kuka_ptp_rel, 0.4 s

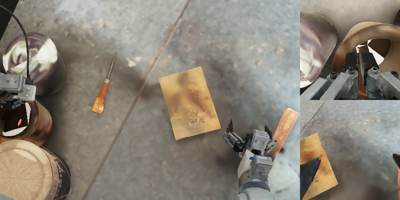R joints -90 69 23 115 21 -28 7, 427 -208 238, 81 12 -57, 14 -99 -1, 101. L joints 13 2 57 -106 -14 21 44, 286 450 226, 7 -8 -99, -97 -25 -5, 5. Camera 136 3 1329, 24 8 -97, 31 -95 0

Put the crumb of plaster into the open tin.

L: PTP_REL {A1 1.17, A2 2.04, A3 0.80, A4 0.93, A5 4.69, A6 -4.85, A7 1.63}
L: GRIP(0.0)
